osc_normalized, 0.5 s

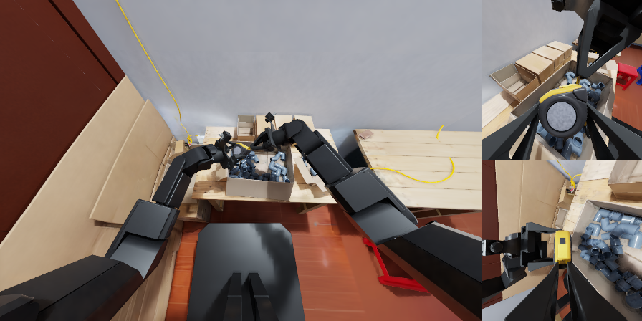R 532 -27 231, 3 81 -58, 30 -56 -77, 13. L 533 34 198, 45 -79 -40, -86 -51 3, 67. Base. Camera 217 24 670, 50 0 -87, 0 -100 0

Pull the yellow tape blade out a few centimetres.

[0.014, -0.030, 0.028, 0.005, -0.013, -0.009, 1.00, -0.007, -0.023, 0.020, 0.000, 0.000, 0.000, 0.11, 0.000, 0.000, 0.000]
